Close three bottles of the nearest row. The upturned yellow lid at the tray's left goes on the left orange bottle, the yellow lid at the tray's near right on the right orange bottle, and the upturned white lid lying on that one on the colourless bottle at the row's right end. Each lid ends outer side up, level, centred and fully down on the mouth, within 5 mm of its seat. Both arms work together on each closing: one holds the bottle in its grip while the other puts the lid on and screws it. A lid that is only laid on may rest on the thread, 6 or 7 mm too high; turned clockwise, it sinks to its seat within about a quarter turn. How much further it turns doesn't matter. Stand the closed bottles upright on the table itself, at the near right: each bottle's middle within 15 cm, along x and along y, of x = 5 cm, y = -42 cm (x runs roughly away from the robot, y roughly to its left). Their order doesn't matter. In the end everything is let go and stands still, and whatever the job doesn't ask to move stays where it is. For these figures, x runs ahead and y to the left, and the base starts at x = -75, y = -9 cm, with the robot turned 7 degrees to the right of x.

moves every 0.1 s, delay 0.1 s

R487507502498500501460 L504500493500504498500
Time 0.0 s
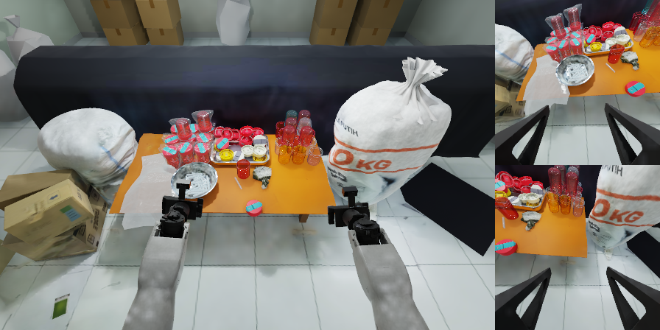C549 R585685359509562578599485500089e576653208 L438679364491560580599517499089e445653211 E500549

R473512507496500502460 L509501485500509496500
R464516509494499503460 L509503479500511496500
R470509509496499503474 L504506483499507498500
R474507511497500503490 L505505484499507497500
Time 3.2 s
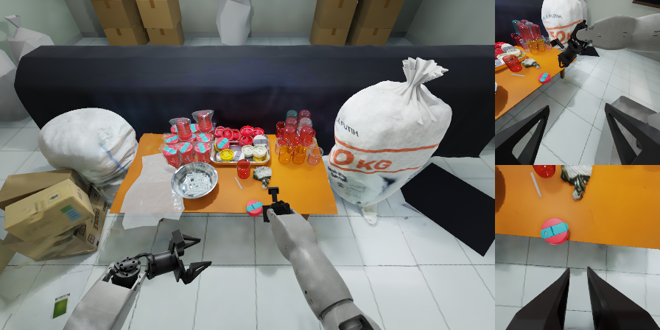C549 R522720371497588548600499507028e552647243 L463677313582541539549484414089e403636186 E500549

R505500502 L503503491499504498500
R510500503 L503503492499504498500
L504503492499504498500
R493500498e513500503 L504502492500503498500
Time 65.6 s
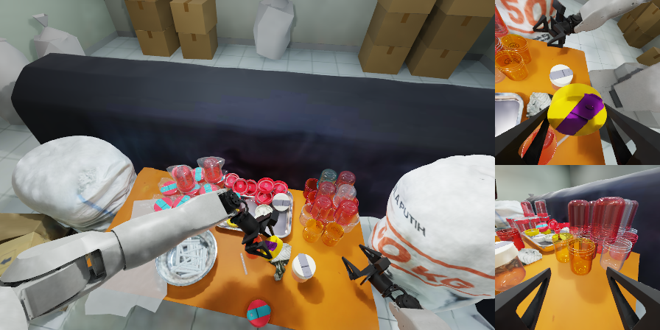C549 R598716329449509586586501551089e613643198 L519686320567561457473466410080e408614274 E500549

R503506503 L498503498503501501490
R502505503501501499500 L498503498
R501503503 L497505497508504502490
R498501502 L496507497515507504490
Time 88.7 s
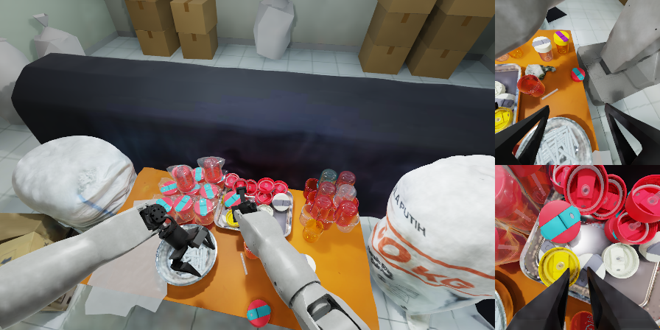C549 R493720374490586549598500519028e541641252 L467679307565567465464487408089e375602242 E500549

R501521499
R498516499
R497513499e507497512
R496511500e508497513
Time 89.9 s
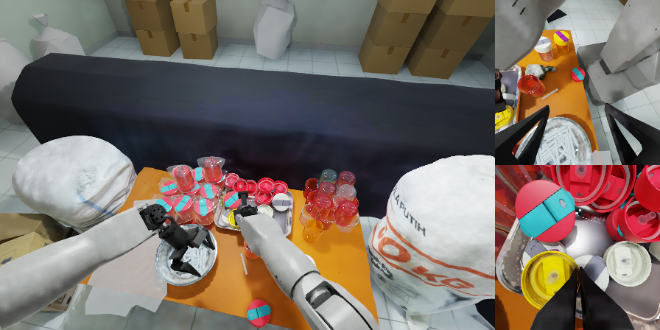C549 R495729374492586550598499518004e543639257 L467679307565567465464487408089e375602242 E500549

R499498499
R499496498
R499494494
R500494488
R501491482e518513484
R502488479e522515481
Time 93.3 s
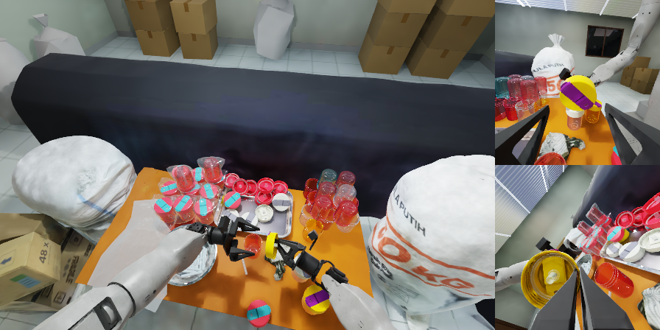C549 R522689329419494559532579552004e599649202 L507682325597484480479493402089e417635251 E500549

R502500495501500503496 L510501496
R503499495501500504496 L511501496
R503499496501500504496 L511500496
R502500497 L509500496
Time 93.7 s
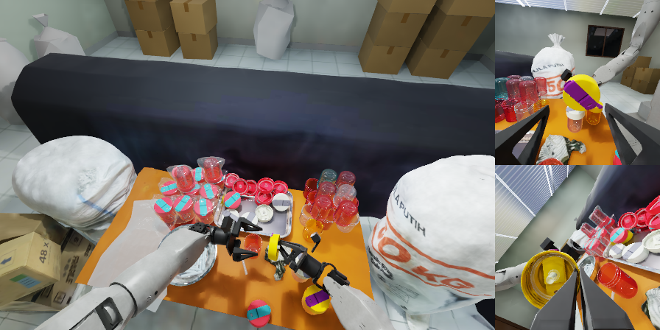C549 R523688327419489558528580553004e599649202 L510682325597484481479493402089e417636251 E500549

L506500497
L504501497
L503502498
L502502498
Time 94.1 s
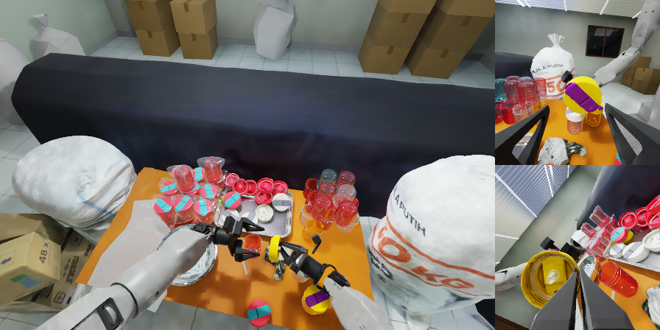C549 R524688326419489558527580553004e599648201 L511682324597483480479493402089e418636250 E500549

L503502498
L503502498
L502502498
hold
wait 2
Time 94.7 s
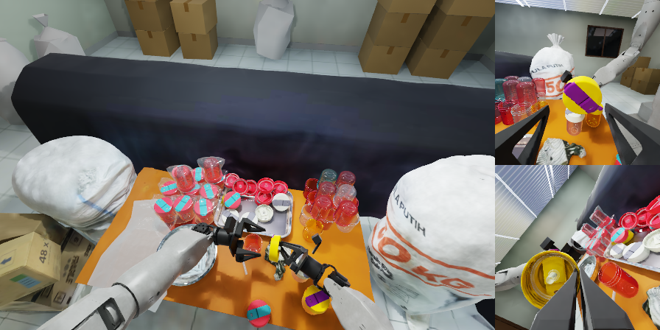C549 R524688326420488558527580553004e599649201 L512682324597483480479493403089e418636250 E500549

L508501494500502501500
L515501489501504502500
L515500490501503501500
L514497495
L512498497500501500500
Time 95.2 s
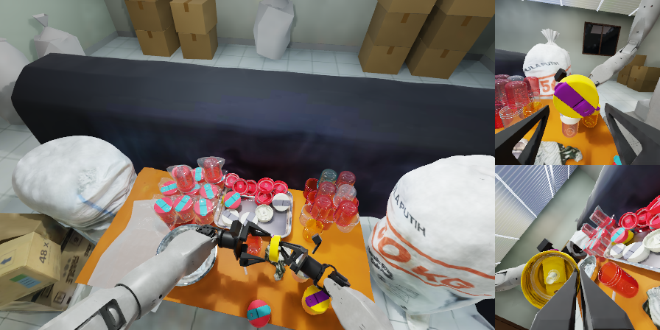C549 R524688326420488558527580553004e599649201 L516683320596486476475493403089e419636250 E500549

L510499497
L508499498
L507499498
L507499499
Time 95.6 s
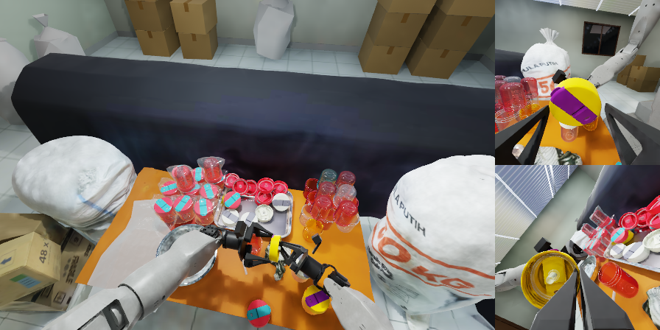C549 R524688326420488558527580553004e599649201 L519682319596486475474493404089e420637250 E500549

L508499498
L509498498
L507498499
L504500499
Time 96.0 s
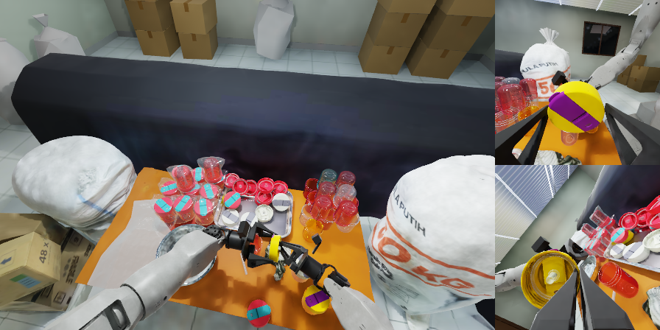C549 R524688326420488558527580553004e599649201 L522681319596486476474493404089e420637250 E500549

hold
hold
hold
L501500500500500500460
L500500500500500500460
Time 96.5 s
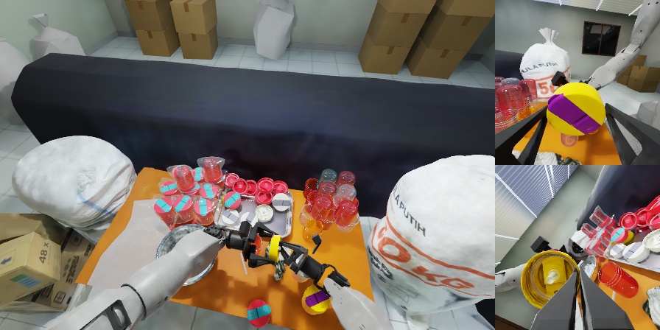C549 R524688326420488558527580553004e599649201 L523681319596486476474493404085e421637250 E500549

L500501500500501500460
L500501500500500500460
L500500500500500500460
R500502500500500500521
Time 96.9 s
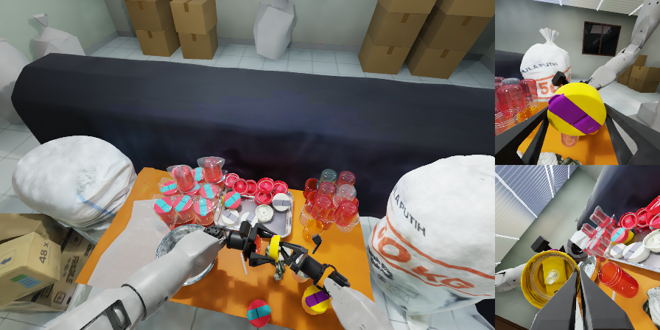C549 R524688326420488558527580553004e599649201 L523681319596486476475493404082e421637250 E500549

R500501500500500501521
R500501500500500500516
R500502500
hold
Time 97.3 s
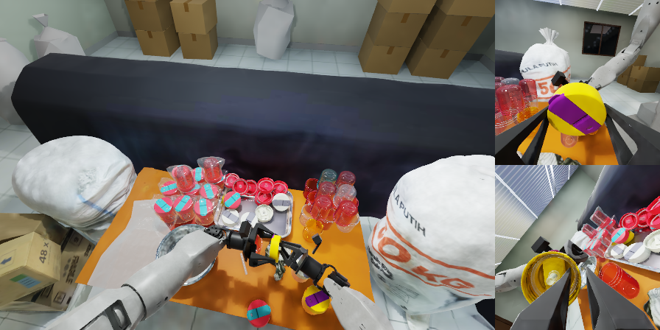C549 R524688326420488558526581553024e599648201 L523681318596486476474493404082e421637250 E500549

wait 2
R515499496
R529498493
R539498491501500498500
R542505496504502492540
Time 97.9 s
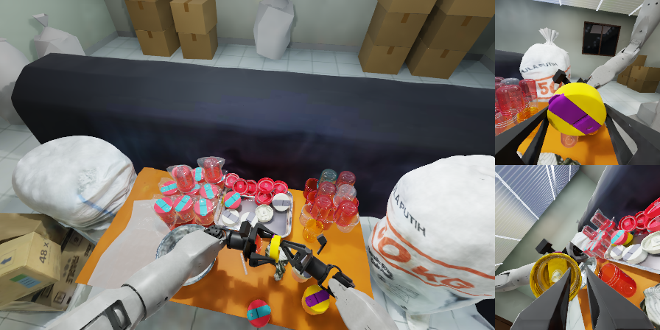C549 R530687325420487559526580554024e602647199 L523681318596486476474493404082e421637250 E500549

R540509501508504487540
R524506502506503491540
R521507504506503490532 L499503500503501507490
R525510507508505487521 L498505500505503514490
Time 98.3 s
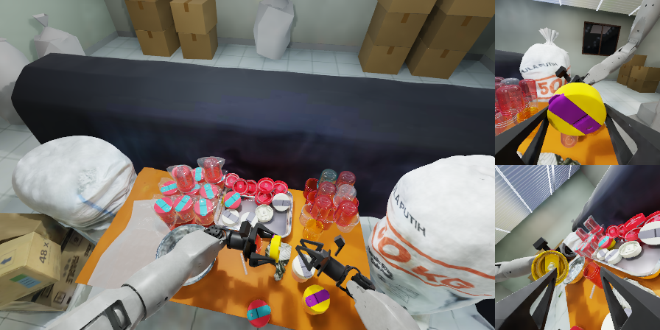C549 R543688326421492561538571559076e609644198 L523682318596487475474493404082e420637251 E500549

R530511508509505485508 L494504501506504517490
R532511507509505485500 L492501507506503517490
R535512508509506484500e508497498 L492500506506503517490
R533512508510506484500e506498498 L494501503506503517490
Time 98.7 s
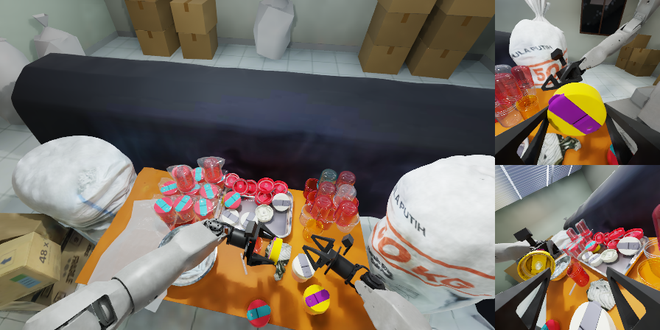C549 R553691329425498566555554564089e613643198 L522684318595512470471493405082e413632253 E500549

R530513507509506485500 L495502501506503516490
R528514507509505485500 L495503501506503516490
R531517508509505485500 L495503502506503516490
R533521508509506485500 L495501503506504516490
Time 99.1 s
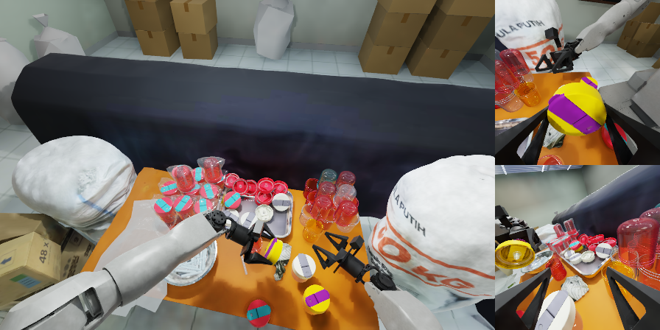C549 R564696332431504572569531565089e615642198 L521686317588536468468493405082e408627257 E500549

R530526508508505487500 L495501504506503515490
R524529508507504489500 L496500504505502513490
R519529507506504491500 L497500503504502510490
R512525505504503494500 L497501502503502509490
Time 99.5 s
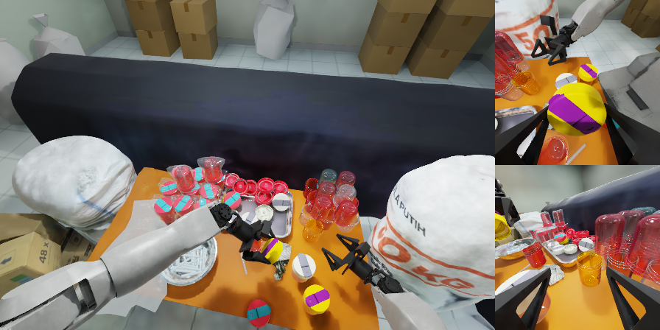C549 R577706335437508577577510562089e615642201 L520687318577555468466493406082e406623261 E500549

R504522502502501496500 L498501502503501507490
R503519502502501497500 L498500502503501505490e500500501
R505515503502501498500 L498501501502501504490e501501500
R504512504 L499502500501501504490
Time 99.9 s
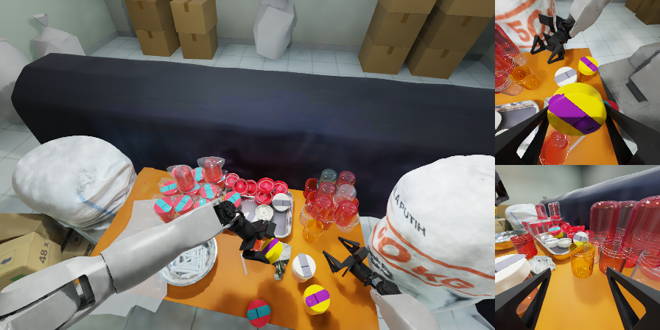C549 R580714335439509579579503561089e612644205 L519687318571564469465494407082e405621263 E500549

R502510502501501498500 L500501499500501503490
R501508501e491505503 L500501500501500502490
R500508501e490505503 L500500501501500502490
R500509501501501500500 L500501500501501502490
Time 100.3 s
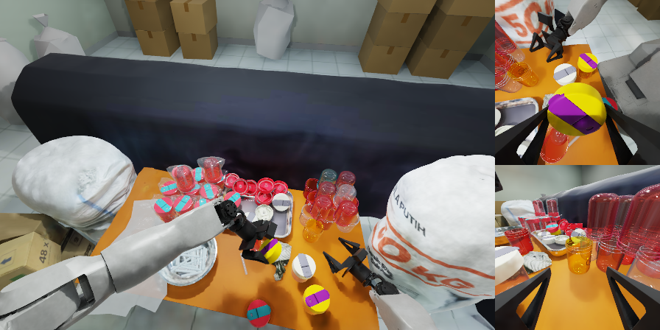C549 R581718336440509579580501560089e610645207 L518688318568567469465493407082e405621263 E500549

R500505501 L499501501
R500502501 L498502501503501508490
L497503501504503514490
L500499502503503509490
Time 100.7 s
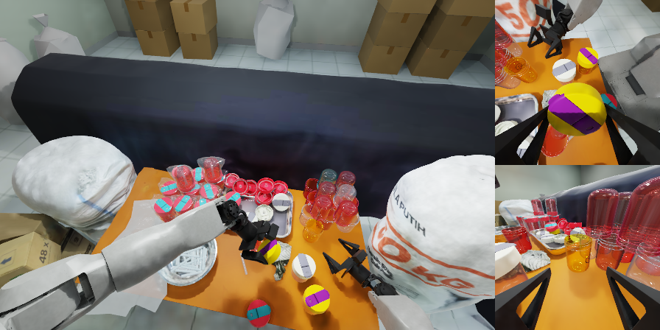C549 R581719336441508580580500560089e608646208 L517689318561573470465491407082e405620264 E500549

L502496505
L501498503
hold
hold
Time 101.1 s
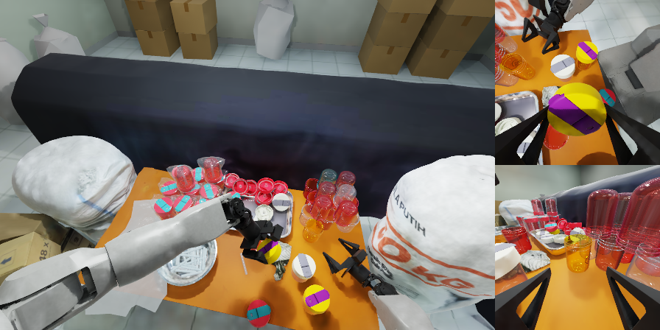C549 R581719336441508580580500560089e607646209 L517689318556577470463491408082e406619267 E500549

hold
R493512508
R487523516499499499500
R486518517
R482513521
R484514522
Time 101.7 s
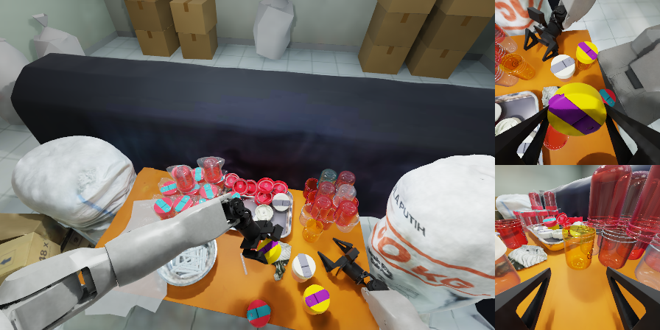C549 R577726340440510579580500560089e602648217 L517689318556577470463491408082e406619267 E500549

R490513517
R487504517
R488502517e484503517
R489505514e484502515
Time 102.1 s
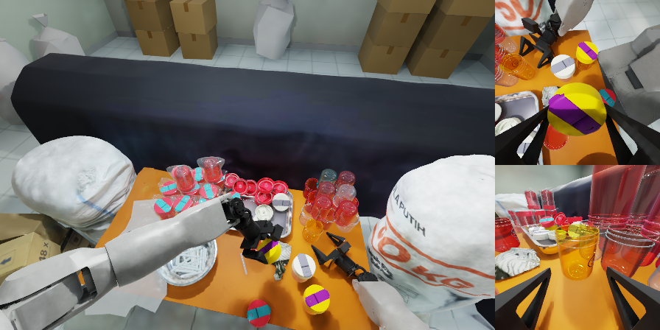C549 R573730347440509579580499560089e597648226 L517689318556577470463491408082e406619267 E500549

R490502509
R492500508
R495501507
R496502507
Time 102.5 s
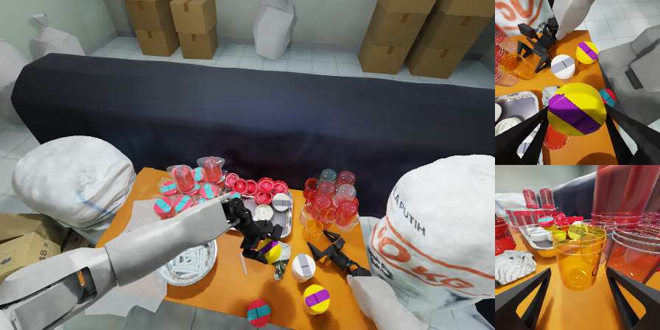C549 R570730351440509580580500560089e592649231 L517689318557577470463491408082e406619267 E500549

R494500508
R494500508
R494501507
R495501506
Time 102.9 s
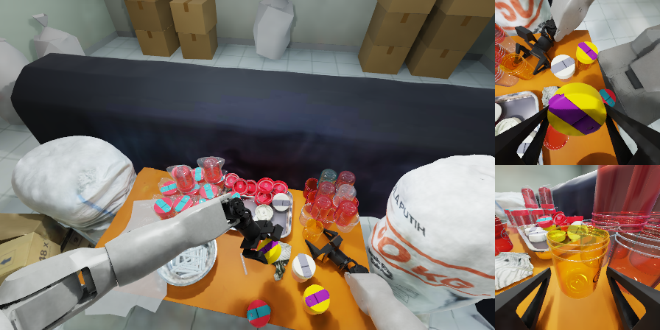C549 R569730353440509579580500560089e591648234 L517689318557577470463491408082e406619267 E500549

R497501504
R499501502
hold
hold
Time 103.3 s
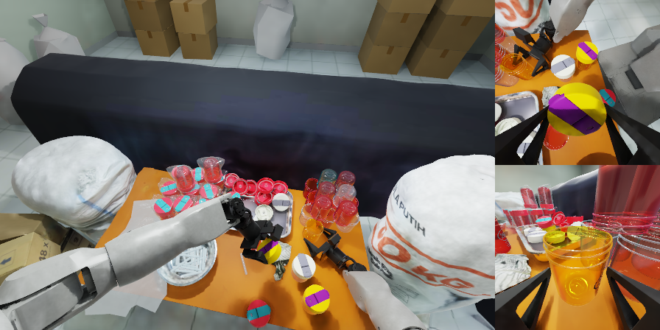C549 R568730355440509579580500560089e590648235 L517689318557577470463491408082e406619267 E500549

hold
R500501499500500500460
R500501499500500500460
R500501500500500499460
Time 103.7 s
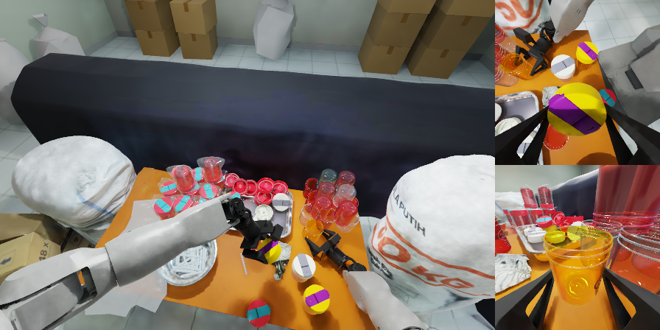C549 R567731355440509579580500560073e590648235 L517689318557577470463491408082e406619267 E500549

R500501500500500499460
R501501500500500500460
R500501500500500500460
R506501493
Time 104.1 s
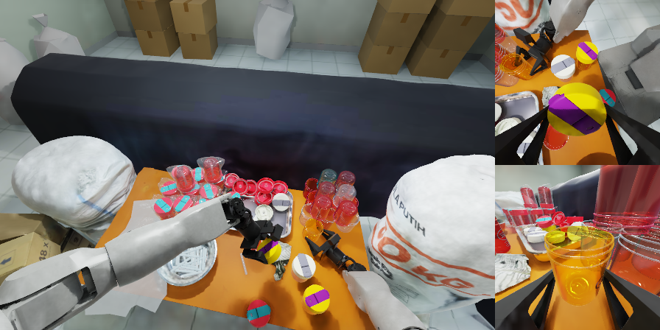C549 R567730355440509580580499560071e590648235 L517689318557577470463491408082e406619267 E500549

R512501485
R514499480 L515503500503500503490
R518499479 L529505499505501506490
R518497482 L540504497505502507490
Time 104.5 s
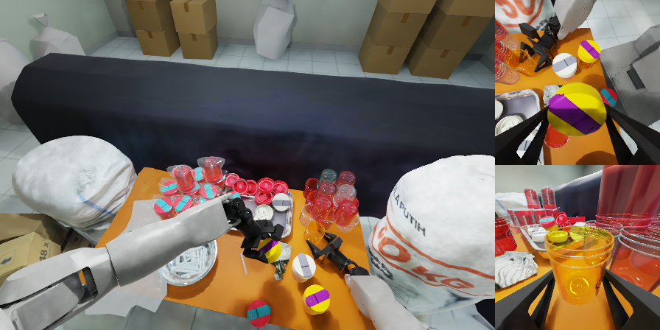C549 R569730350439509579579499561071e593649230 L519690319554579473465492407082e408619268 E500549

R517494480500501500490 L545501496505503506490
R516492476500502500490 L542501500506503507490
R517490475e510501463 L538502501506502507490
R518498467499504500490e507501460 L539503501506502507490
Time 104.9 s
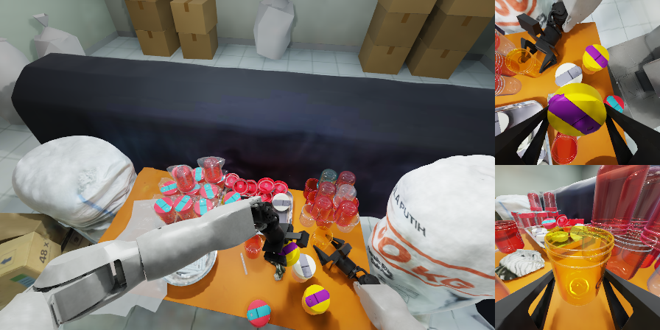C549 R574726343441508580580499560071e598649219 L534691317545586477462495408082e419622274 E500549

R515502462499506500490 L538504500505502507490
R509504458499505500490 L539504500505502507490
R510505459499508500490 L540503500506502506490
R509504461500511500490 L540503501506502507490
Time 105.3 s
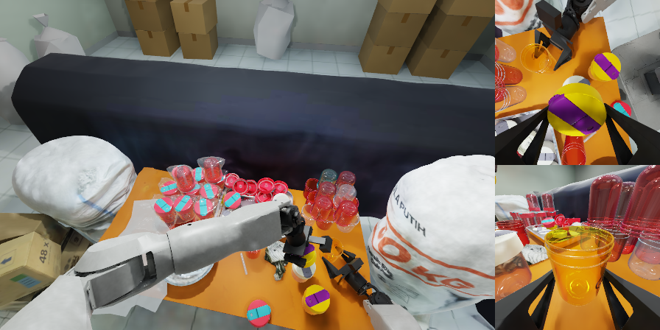C549 R580725330447509585585500553071e600648203 L548693317536592482461498408082e433623280 E500549

R506502463500511500490 L539504500505502507490
R499505465500511501490 L536507498504502505490e540506504
R495506470500510501490e476501468 L531509496503502503490e534508499
R493506475500509501490e474502474 L524512494502501503490
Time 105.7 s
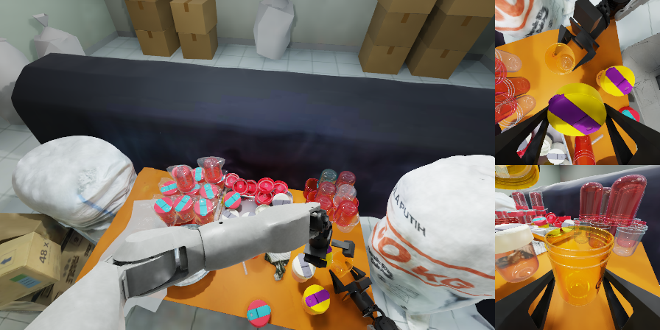C549 R585726317462510592592499539071e598647188 L562694318528595489459501409082e447623284 E500549

R493503484500507501490 L515511494
R495504491500503501490 L511510496
R499504496 L508511497
R502504498 L507511497
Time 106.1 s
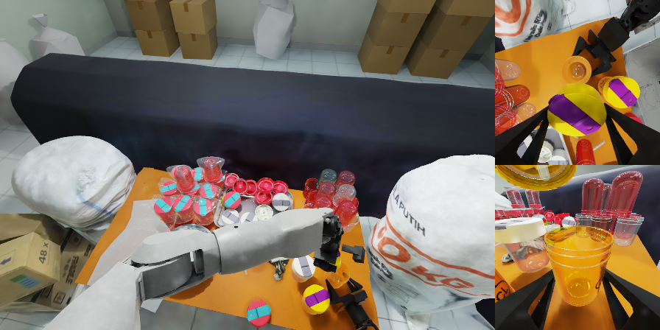C549 R581729310468510594595500532071e591647182 L568698316526596489459501409082e455625283 E500549

R502504499 L506509496
R501504498 L507508496
R501503498e491503501 L506508497
R500503498e490503501 L505508497
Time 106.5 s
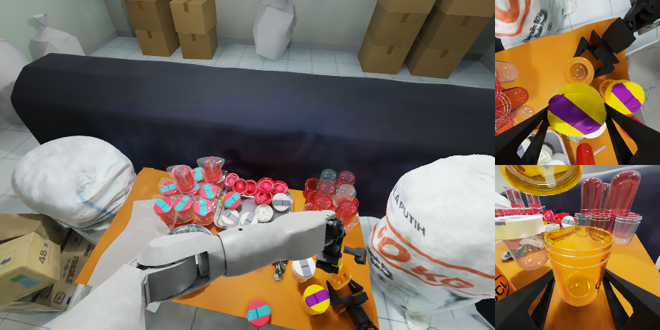C549 R582730309468510594595500532071e591647182 L570701315526596489459501409082e457626282 E500549

R499504498 L505508497
R495504498 L504506497
R497502500 L502504498
R498501501 L500503499
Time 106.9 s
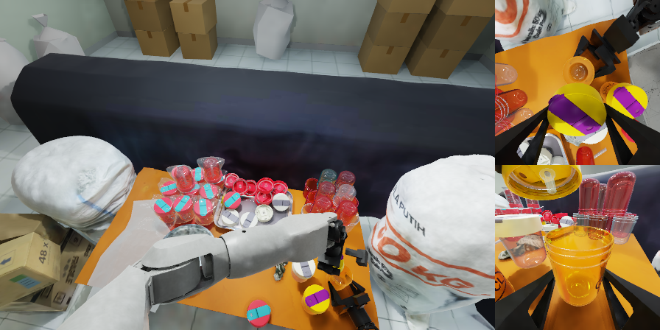C549 R584730309469510595595499531071e589647182 L572702314526596489459501409082e459626281 E500549

L499503500
L500502500
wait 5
L509512495499501498490
L518522490498501496490
